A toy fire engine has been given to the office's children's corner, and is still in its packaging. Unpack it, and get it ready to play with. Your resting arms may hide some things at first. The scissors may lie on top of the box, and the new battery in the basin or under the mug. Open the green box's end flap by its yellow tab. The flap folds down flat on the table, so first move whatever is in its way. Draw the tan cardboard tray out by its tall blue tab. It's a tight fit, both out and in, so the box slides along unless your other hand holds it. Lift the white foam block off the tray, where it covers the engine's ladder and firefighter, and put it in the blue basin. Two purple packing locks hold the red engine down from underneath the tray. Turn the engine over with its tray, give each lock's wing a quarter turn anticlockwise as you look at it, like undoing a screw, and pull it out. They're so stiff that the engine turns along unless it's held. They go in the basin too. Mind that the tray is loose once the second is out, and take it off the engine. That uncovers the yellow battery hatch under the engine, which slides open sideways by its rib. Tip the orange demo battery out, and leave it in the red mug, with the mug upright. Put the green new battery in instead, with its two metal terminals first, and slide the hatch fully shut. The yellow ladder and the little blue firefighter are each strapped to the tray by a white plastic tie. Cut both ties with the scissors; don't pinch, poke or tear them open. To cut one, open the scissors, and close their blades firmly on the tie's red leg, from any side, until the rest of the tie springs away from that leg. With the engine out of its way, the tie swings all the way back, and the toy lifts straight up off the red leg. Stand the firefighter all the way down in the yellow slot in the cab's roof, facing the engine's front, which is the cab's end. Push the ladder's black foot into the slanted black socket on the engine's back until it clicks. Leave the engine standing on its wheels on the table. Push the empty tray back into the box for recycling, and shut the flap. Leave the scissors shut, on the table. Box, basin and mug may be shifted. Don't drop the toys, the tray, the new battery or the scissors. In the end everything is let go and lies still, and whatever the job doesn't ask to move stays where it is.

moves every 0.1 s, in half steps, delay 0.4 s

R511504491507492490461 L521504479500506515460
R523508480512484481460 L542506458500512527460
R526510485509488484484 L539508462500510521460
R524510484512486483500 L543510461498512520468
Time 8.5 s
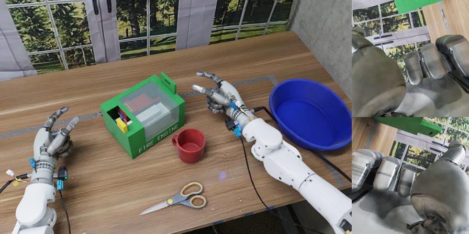C553 R517674415402500519483457411094e599651291 L428674384576494565447551568095e430652237

R526514477515482479500 L552510453498514529480
R527510487512488483500 L541508460497512522500
R523508486510488482500 L546510460498512520500
R523510478513482479500 L553510456498514527500
R523508486511486485500 L545506461497512522500
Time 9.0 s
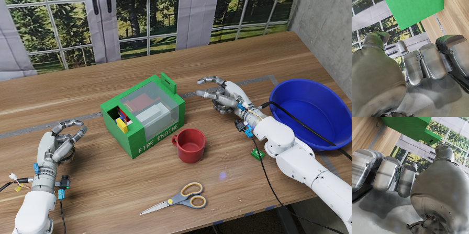C553 R522676411401512507489468406052e603649292 L436675376581510558443540572021e427651231

R523510486511486485500 L547506462497512522500
R523512478513482479500 L555508456496514528500
R525508487512488483500 L547506462497512522500
R525506487512488483500 L550506461498512520500
R525510478513482479500 L557510457496514526500
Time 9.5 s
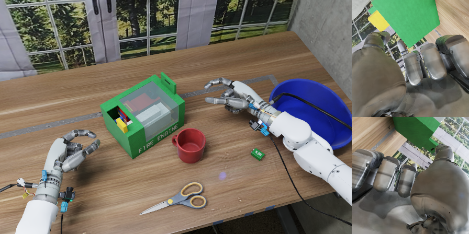C553 R527678406404526497497478402052e608645294 L447677367582528549444529577019e422647223

R525508487512486483500 L548506465496512522500
R522506488512486483500 L550504465496512522500
R525510478515482479500 L556508461496514528500
R523506486511488485500 L550504467498512520500
R525508487512488483500 L552504468498512520500
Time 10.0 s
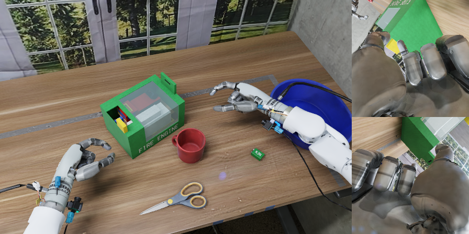C553 R534680401411544488509490401052e612640297 L460678356578549539447518583019e416641216

R526512477513482477500 L558510461496514528500
R523504486511486485500 L549504469496512520500
R523504486511486485500 L553504470496514520500
R527512479515482477500 L559512466495516530500
R523506486512488483500 L549502475498512520500
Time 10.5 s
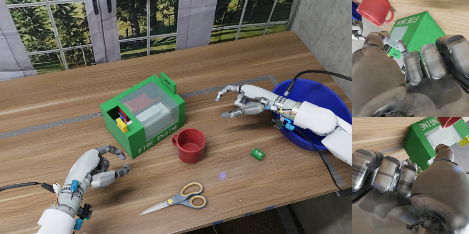C553 R539683396422560482522498402052e614636300 L471681349568567530453509588019e413636214

R523504486512488483500 L551500476498512520500
R526510477515480477500 L557510471497516530500
R519504485510486486500 L548500479499512518500
R521502487511488485500 L548500481497512518500
R528510477513482477500 L553510476495516530500
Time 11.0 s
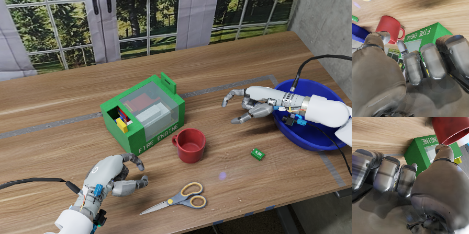C553 R545684392433572480532504405052e616632302 L481683342557579522460504592019e411634215

R531506474518478474500 L576506471496520532500
R531506474518478474500 L577506473496520532500
R531506474518476474500 L575510475495520532500
R531504474518476474500 L574510477496520532500
R530504476518478476500 L571512480496518532500
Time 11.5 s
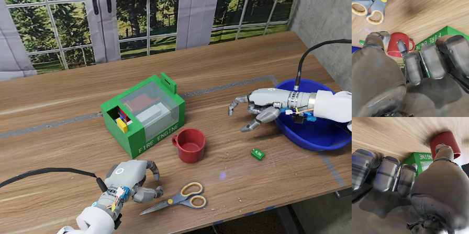C553 R551687387451585480547507412052e619627303 L492686337537592513471498596019e412637220

R528502475518478476500 L569514479495518532500
R516504482511486485500 L544512486496512520500
R513500485510488488500 L538512491499512518500
R520506483511486485500 L533514493497510522500
R520504481511486485500 L541512489496512520500
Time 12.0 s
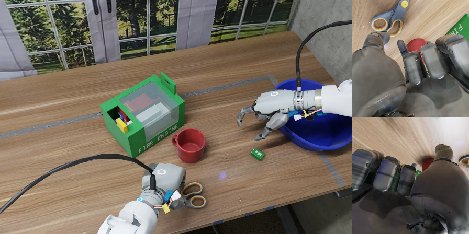C553 R560690380476596487565506424052e624621302 L508689331509599506488495599019e420645234

R508500488507492492500 L525508495498508512500
R507502490504492493500 L520508498499506510500
R511504491505492491500 L518508497498506512500
R511502493507494492500 L520506496498506512500
R508500494506494494500 L518506497499506510500
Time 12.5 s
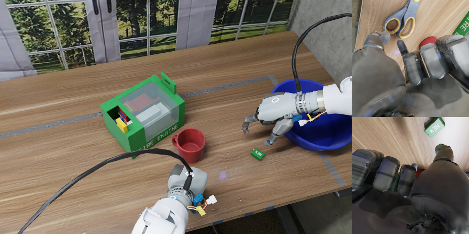C553 R564691376489599494574504433052e627617300 L516692329492600504497496600019e428650244

R509502490504494493500 L518506497499506510500
R509502490504494493500 L515506498499506510500
R509502492506494494500 L515506498500504508500
R504502495503496497500 L508504500500502506500
Re499508498 L504502499
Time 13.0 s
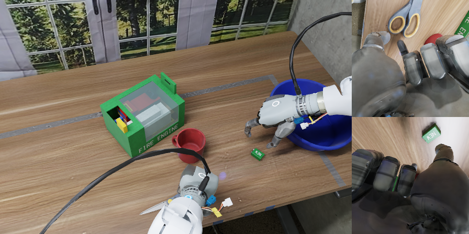C553 R567692374497600499578501438052e629615299 L520694328482598503503497600019e433652249

hold
hold
hold
hold
hold
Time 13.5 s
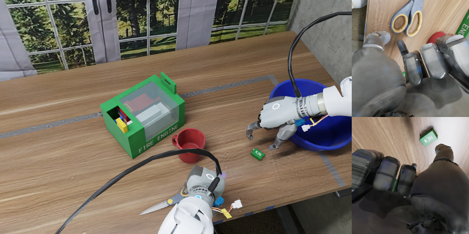C553 R568692373500600501580501440052e630615298 L522695328478597503504497600019e436652251

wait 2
R501528498501510498500 L493526504501498498500
R502548494501520498500 L486546510499496498500
R502556486499520498500 L479556506496494501500
R501532490498510499500 L486532506
R500522494e496524486 L491526501
R498522499502504501500e493528489 L493526502
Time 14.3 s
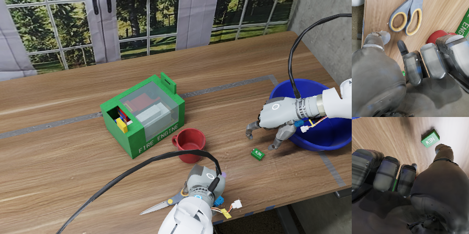C553 R568695374500600501577501436052e630616296 L522697329479598504504497600019e436652251

R498524499 L489530501
R499518502500504500500 L489524501498498499500
R498510501 L492516500
R499512502 L494514500
R499512502 L496514501
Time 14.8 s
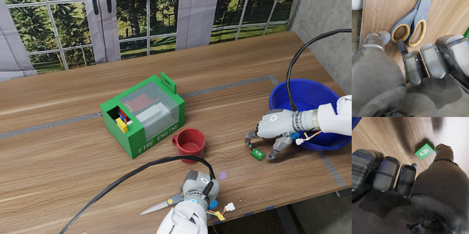C553 R568704372501600501572500430052e631620291 L520705330478598503503498600019e435653249

R498514501 L494516498
R498512501 L494516498
R498512499 L492518498
R500506500 L491518495
L492516493
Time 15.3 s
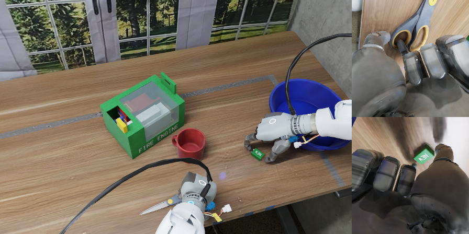C553 R568708372502600501571499429052e630622291 L519708330479598503502498600019e435653248

L490516491
L490516491
L490516491
L490516491
L490516491
